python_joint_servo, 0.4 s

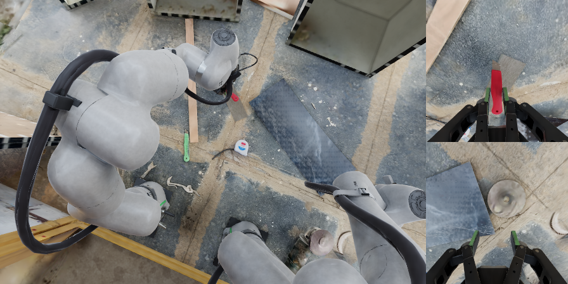R joints -16 -1 -25 -152 -1 151 10, 319 -498 95, 0 0 -100, -74 -67 0, 61. L joints 8 25 -20 -121 5 143 -82, 561 87 66, -4 -9 -100, 94 -34 -1, 22. Camera 191 -10 999, 14 7 -99, 38 -93 -1
right.servo_j([-0.287, -0.026, -0.431, -2.653, -0.024, 2.634, 0.175])
right.gripper.move(0.061)
left.servo_j([0.146, 0.431, -0.351, -2.107, 0.083, 2.491, -1.435])
left.gripper.move(0.022)

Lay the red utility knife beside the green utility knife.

right.servo_j([-0.295, -0.003, -0.450, -2.637, -0.004, 2.638, -0.066])
right.gripper.move(0.086)
left.servo_j([0.201, 0.279, -0.413, -2.285, 0.038, 2.504, -1.236])
left.gripper.move(0.000)
